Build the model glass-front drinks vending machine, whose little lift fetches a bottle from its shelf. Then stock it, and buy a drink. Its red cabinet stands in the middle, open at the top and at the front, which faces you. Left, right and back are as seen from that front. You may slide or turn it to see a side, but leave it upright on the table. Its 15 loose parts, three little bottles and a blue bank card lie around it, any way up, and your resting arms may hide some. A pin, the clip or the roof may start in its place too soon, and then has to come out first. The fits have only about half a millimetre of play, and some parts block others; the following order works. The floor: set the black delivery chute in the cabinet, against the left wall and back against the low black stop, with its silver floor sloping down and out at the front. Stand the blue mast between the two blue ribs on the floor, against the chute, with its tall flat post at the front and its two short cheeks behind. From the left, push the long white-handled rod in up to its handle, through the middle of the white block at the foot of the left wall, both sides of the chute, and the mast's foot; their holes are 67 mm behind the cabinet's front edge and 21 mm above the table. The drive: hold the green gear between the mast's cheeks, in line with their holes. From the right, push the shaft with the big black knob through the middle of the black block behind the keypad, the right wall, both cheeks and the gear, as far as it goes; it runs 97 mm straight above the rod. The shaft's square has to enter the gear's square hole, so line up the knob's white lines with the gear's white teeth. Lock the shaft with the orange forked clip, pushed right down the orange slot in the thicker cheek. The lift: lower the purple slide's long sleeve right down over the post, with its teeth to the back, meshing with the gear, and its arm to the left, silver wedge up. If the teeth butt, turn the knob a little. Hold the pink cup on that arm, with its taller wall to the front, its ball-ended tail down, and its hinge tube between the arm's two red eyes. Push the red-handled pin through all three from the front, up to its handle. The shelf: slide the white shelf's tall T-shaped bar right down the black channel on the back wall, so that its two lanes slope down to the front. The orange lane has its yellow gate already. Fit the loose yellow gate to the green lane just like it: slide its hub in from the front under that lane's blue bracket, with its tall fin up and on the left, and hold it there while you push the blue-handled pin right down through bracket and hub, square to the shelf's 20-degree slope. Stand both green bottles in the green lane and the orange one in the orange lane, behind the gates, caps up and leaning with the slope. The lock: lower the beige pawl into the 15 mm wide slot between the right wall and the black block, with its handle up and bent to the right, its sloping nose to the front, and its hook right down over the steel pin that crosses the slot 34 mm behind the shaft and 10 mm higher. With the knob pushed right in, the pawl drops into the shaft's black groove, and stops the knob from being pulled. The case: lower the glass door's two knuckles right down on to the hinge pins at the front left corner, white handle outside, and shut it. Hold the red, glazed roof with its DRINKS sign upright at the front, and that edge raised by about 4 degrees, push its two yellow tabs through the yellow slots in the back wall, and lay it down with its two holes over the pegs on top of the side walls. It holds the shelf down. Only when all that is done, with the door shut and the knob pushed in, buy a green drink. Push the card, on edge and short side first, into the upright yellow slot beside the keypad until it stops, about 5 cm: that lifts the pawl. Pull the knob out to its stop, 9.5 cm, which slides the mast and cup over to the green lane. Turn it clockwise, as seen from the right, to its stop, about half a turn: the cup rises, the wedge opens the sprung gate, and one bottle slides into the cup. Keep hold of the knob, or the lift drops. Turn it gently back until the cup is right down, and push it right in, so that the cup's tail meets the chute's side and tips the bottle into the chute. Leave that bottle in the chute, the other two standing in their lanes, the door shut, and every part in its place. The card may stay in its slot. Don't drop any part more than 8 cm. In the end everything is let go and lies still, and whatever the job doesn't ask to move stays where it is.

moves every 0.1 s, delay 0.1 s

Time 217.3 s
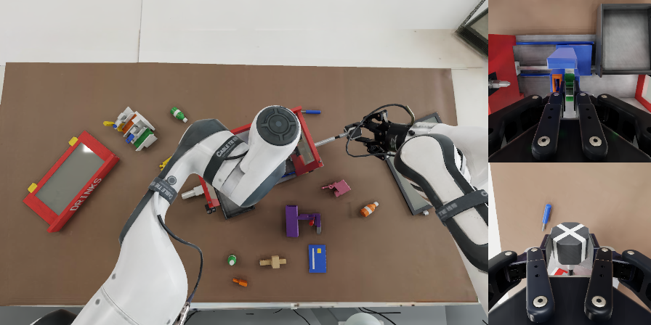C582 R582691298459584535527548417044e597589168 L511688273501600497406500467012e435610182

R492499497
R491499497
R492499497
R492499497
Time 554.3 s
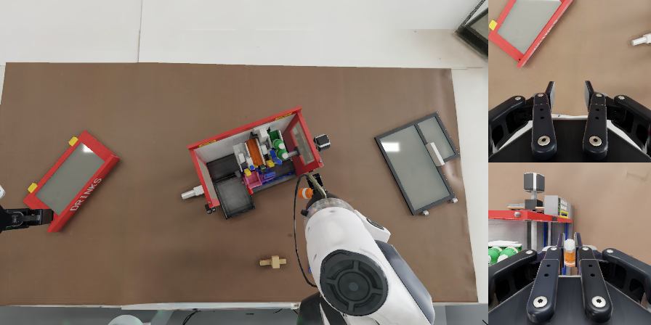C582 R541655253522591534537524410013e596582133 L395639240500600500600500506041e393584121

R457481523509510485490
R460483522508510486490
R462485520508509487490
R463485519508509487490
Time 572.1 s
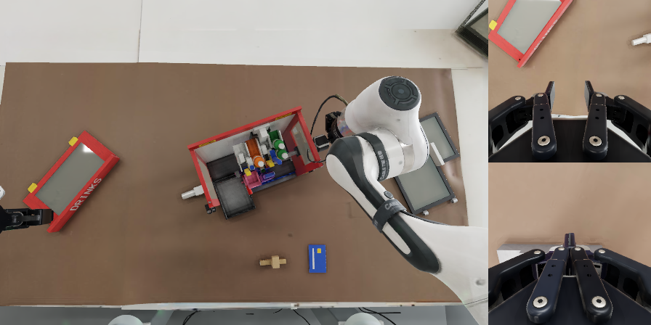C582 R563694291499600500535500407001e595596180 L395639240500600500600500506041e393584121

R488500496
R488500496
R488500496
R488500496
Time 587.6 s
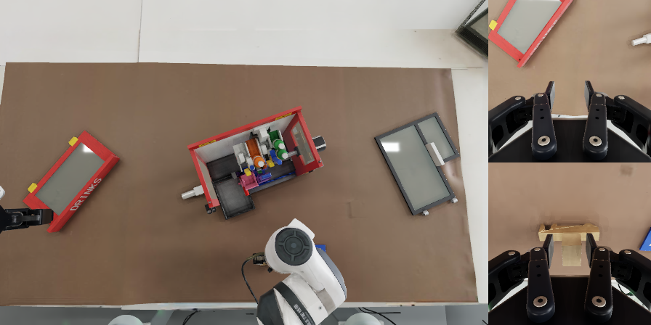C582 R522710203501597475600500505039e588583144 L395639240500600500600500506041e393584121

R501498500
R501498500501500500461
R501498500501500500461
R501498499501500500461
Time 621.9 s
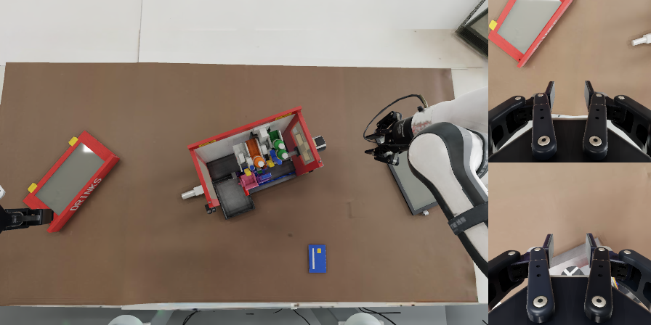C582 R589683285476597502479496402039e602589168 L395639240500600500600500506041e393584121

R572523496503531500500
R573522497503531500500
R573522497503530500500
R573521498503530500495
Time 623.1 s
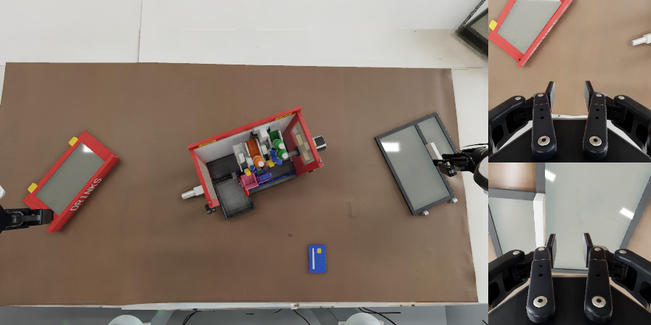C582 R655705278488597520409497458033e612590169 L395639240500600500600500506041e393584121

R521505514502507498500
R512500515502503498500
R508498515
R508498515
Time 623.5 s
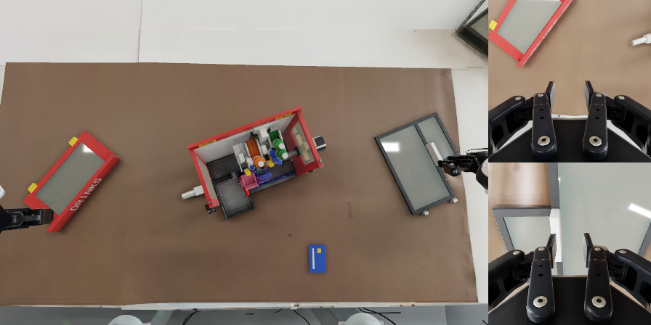C582 R659707278489597521407497463033e613591170 L395639240500600500600500506041e393584121

R507499514
R507499514
R507499514
R507499514
R507499514
R507499514
R506500512
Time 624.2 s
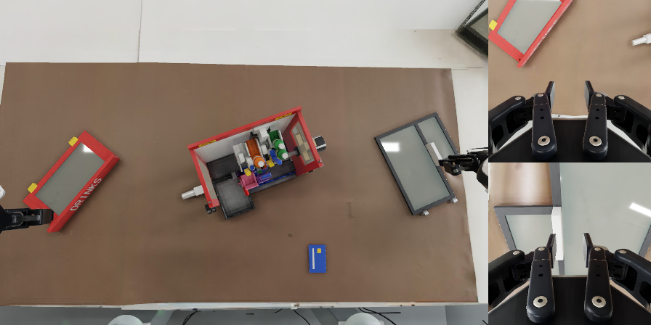C582 R659706279489597522407498463033e613591171 L395639240500600500600500506041e393584121

R505502509
R503502505
R502501503
hold
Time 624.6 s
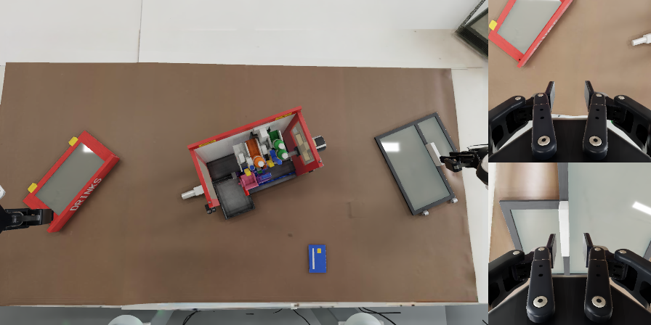C582 R660707281490597522407499464033e614592172 L395639240500600500600500506041e393584121

hold
hold
hold
R500502502
R500505503
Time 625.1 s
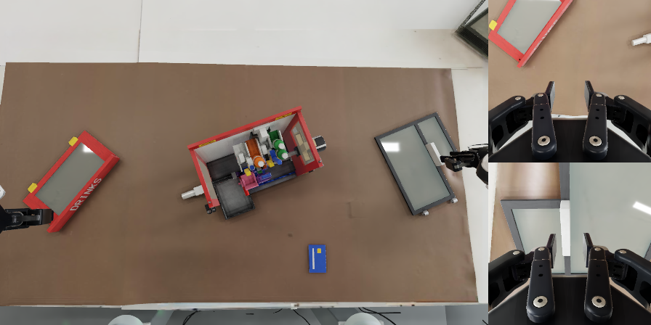C582 R661706281490597522407499464033e614593173 L395639240500600500600500506041e393584121

R500506503
R501508504
R501509504
R501508504
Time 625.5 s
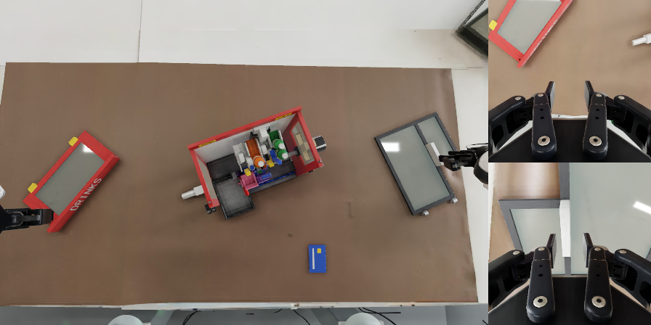C582 R660708282491597522407499464033e614593174 L395639240500600500600500506041e393584121

R501508504
R501508504500498501500
R500507504
R500507504
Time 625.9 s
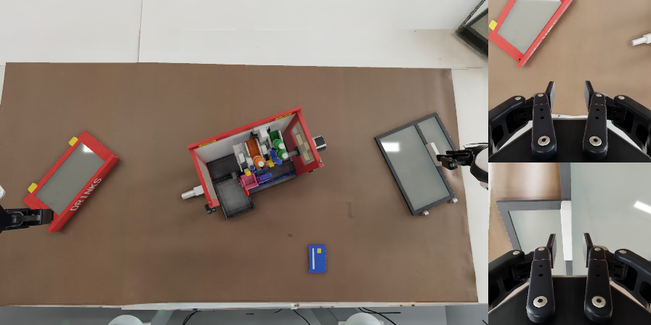C582 R661710283490597522406499465033e614594175 L395639240500600500600500506041e393584121

R500508504
R500507503
R500507503
R499508503
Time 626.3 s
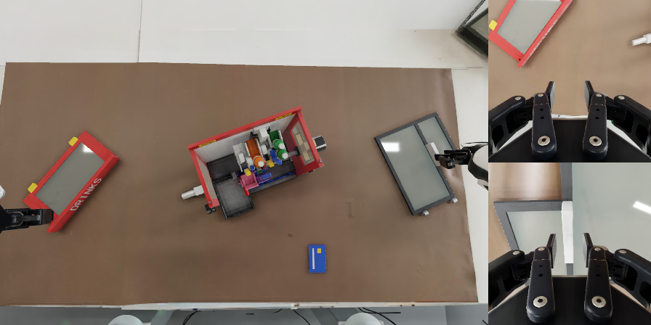C582 R661712284490597522406498465033e614595177 L395639240500600500600500506041e393584121

R499507503
R499508504
R498508504
R498507504
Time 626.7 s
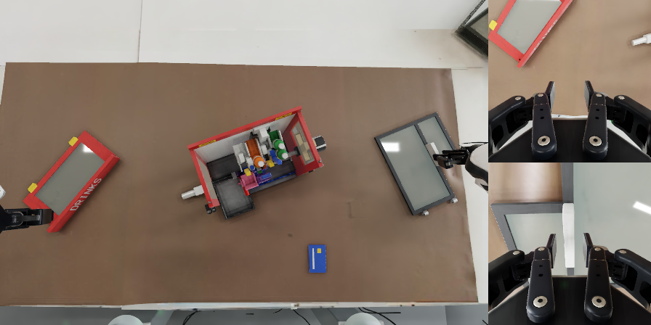C582 R661715284490597522406498465033e614596179 L395639240500600500600500506041e393584121

R498508504
R498508504
R498507503
R498505503
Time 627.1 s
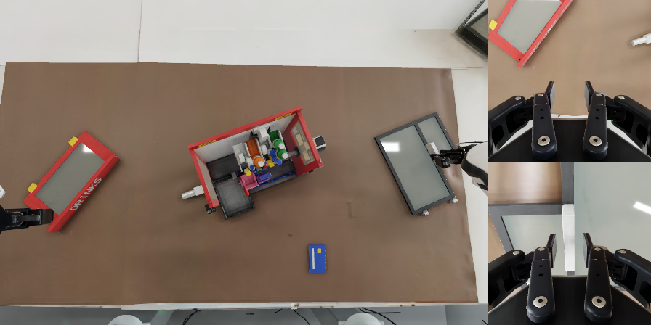C582 R661717285490597522406498465033e615597180 L395639240500600500600500506041e393584121

R498503502
R498501502
R499500502
R499500502
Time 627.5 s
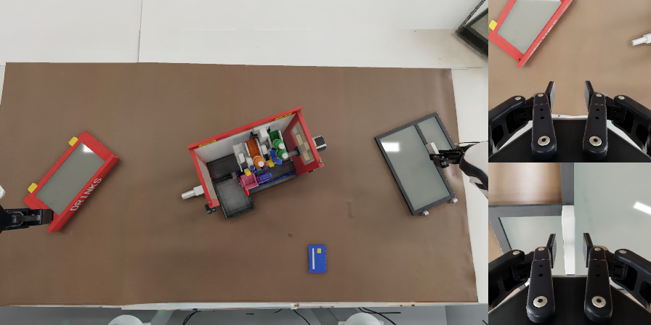C582 R660718285490597522406498465033e615598180 L395639240500600500600500506041e393584121

R499500502
R498500501
R498500501
hold
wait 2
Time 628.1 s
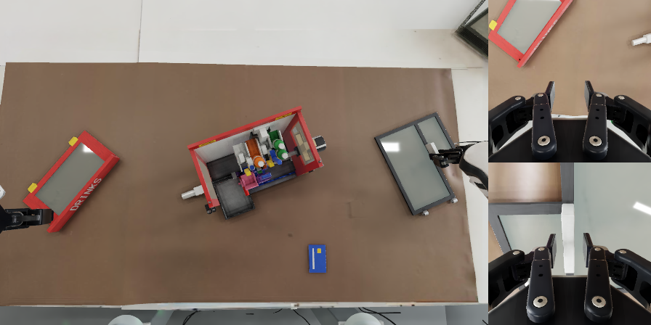C582 R660718285490597522407498464033e615598180 L395639240500600500600500506041e393584121

hold
R501500500501500500467
R501500499501500500467
R501500499500500500468
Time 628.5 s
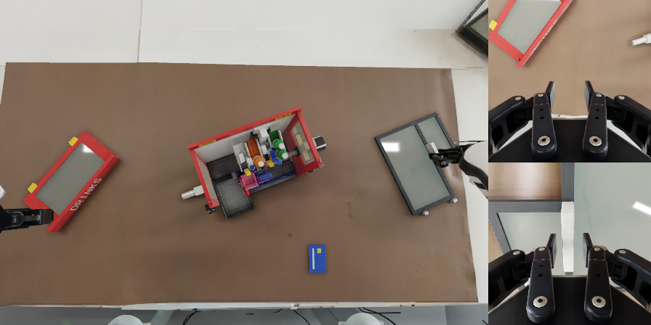C582 R660718286490597523407499463016e615598180 L395639240500600500600500506041e393584121

R500501498500500500484
R500501498500500500487
R500501498500500500487
R500501498500500500488
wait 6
R500501498
hold
R500501498
R500501498
hold
R500501498
R499487498
R499474497
R492458488497493498490
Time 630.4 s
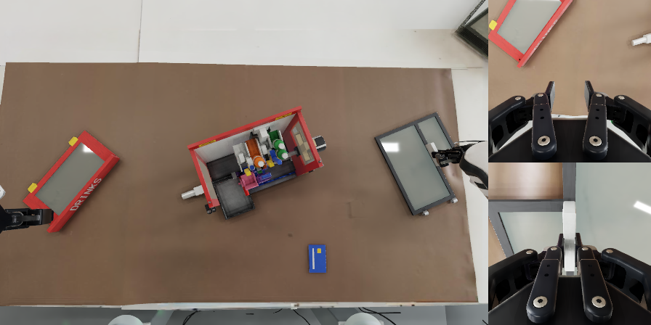C582 R660718286490597523407499463013e615597180 L395639240500600500600500506041e393584121

R484443478494486497490
R472432464490477494490
R464426454487471492490
R456429447485465490490
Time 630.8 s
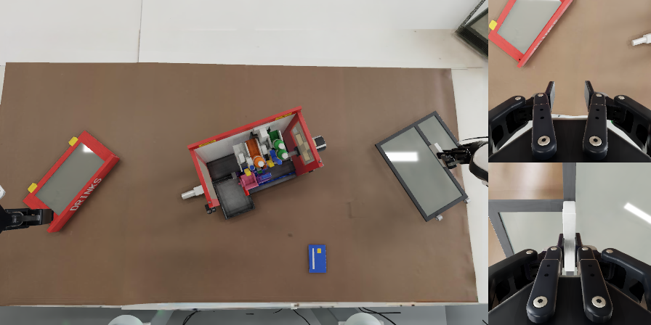C582 R655703281491598515416500446013e612592172 L395639240500600500600500506041e393584121

R451435443484461488490
R450446444483458487490
R450454446482457486490
R451461449482457484490
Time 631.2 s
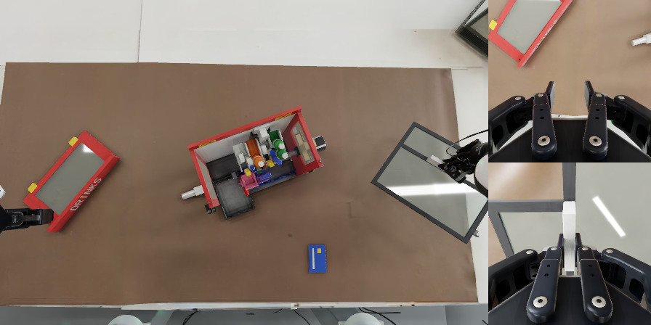C582 R641688271498600499442498419013e608587162 L395639240500600500600500506041e393584121

R453464452483457483490
R455467455483457482490
R457467456484457482490
R460469458484458480490
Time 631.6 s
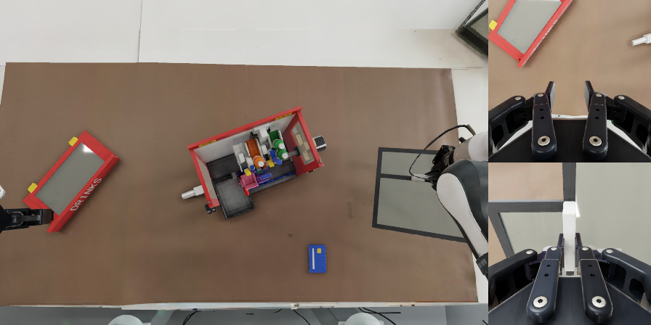C582 R623679261516598485484488402013e603584154 L395639240500600500600500506041e393584121

R462469459485458479490
R463471461486458478490
R463472463487458477490
R464473465488458476490
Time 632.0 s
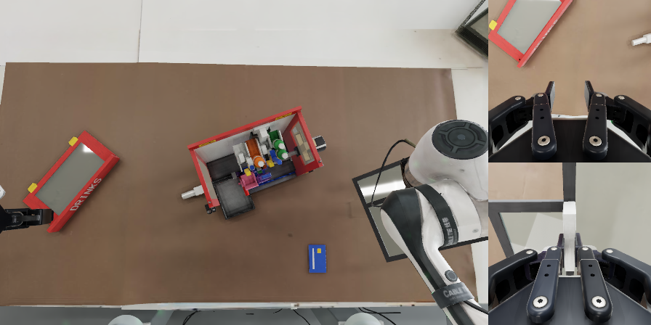C582 R604672251543589485531470410013e598583148 L395639240500600500600500506041e393584121

R465473467489458475490
R466474469490458474490
R467474471492459473490
R467476474494459472490
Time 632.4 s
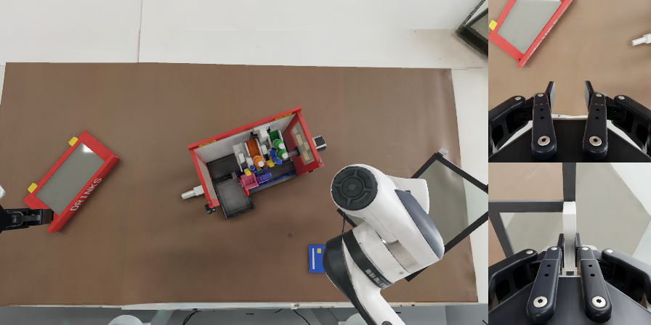C582 R589669245562578497556453432013e595582143 L395639240500600500600500506041e393584121

R467476477495459472490
R466477479497459471490
R466477482499459471490
R465478484501458471490
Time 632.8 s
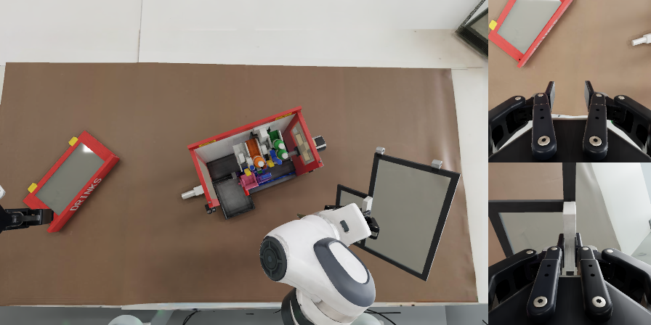C582 R573668239575562522566433466013e593582138 L395639240500600500600500506041e393584121

R463479486503458471490
R461482489505458471490
R458485492507457472490
R456488495509457473490
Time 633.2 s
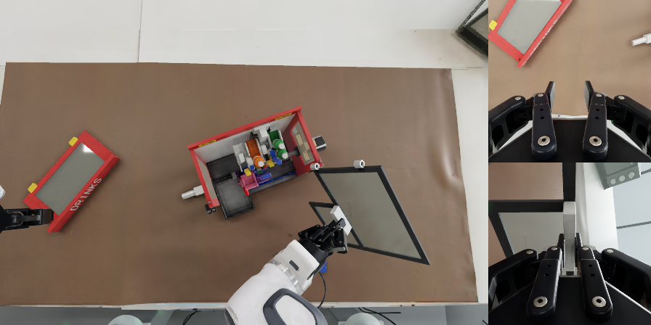C582 R555668233570541558551414498013e591582133 L395639240500600500600500506041e393584121

R454491497511457474490
R452496500513457475490
R449502503514457475490
R447515509515458477490
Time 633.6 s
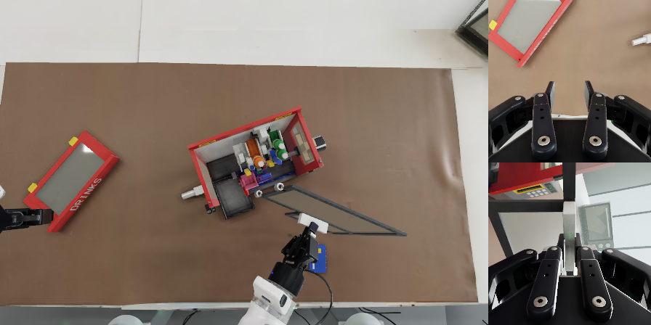C582 R541671232549523584528405509013e590582132 L395639240500600500600500506041e393584121

R444527514516459478490
R450532525514466485490
R456534535512473491490
R468522543509483498490
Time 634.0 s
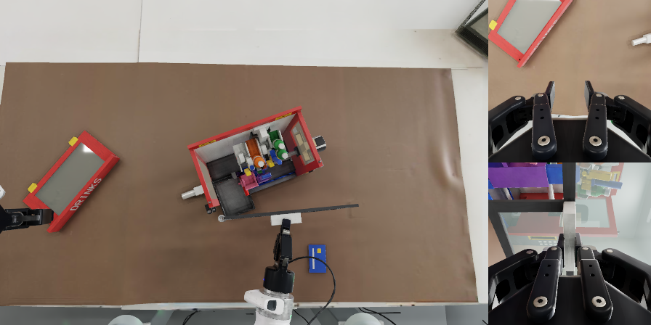C582 R525681236514506599501400506013e585584139 L395639240500600500600500506041e393584121

R476512548507489502490
R482497537507494504490
R486486525507497505490
R488481513507497504490
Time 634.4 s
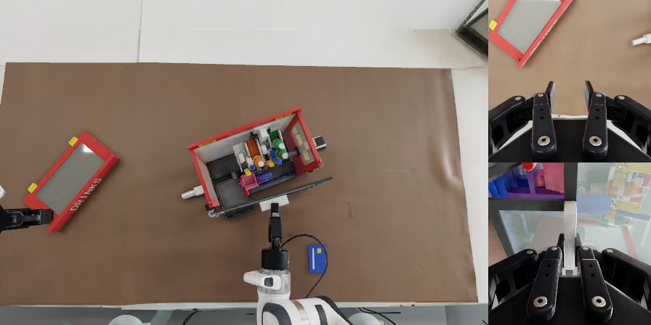C582 R521691246503505600497400505013e578587153 L395639240500600500600500506041e393584121

R489478508507497504490
R489477507507497504490
R489477507507497504490
R489477507507497504490
R489477507507497504490
R489477507507497504490
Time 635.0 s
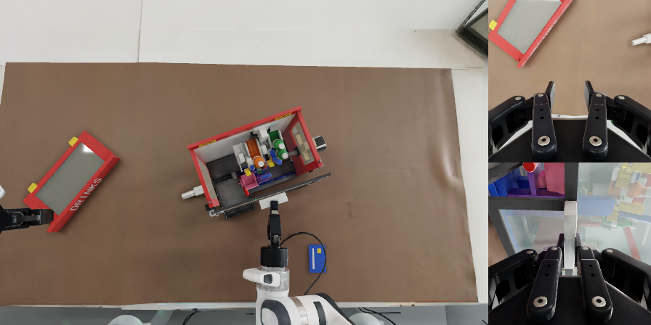C582 R520692247503505600497400505013e578588154 L395639240500600500600500506041e393584121

R491480506507497503490
R496486503505498502490
R501493500503499501490
R502496498
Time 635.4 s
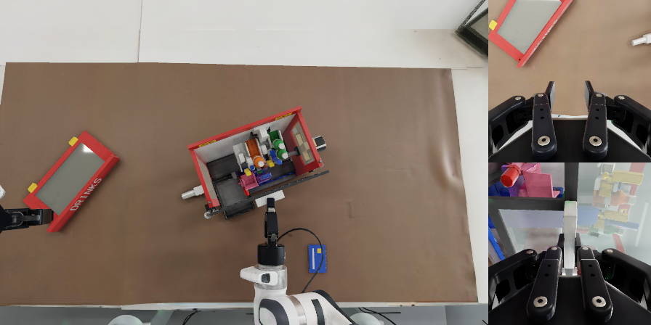C582 R518687249501500600499400500013e578588154 L395639240500600500600500506041e393584121

R502497498
R502497498
R502497498
R502497498
R502497498
R502498498
R502499498
R503499498
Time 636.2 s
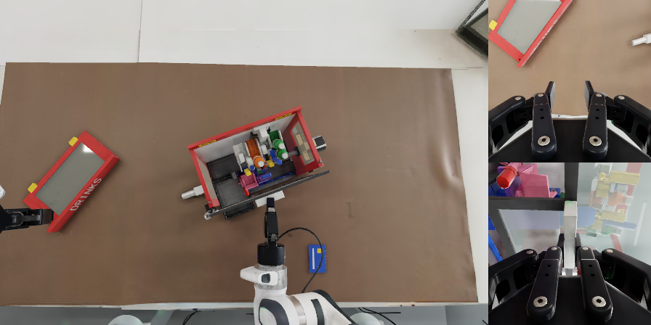C582 R517686249501499600500400499013e578588154 L395639240500600500600500506041e393584121

R503500498
R503500498
R504502496499504499490
R505504494499507499490
R505505493498508498490
R504507494498508498490
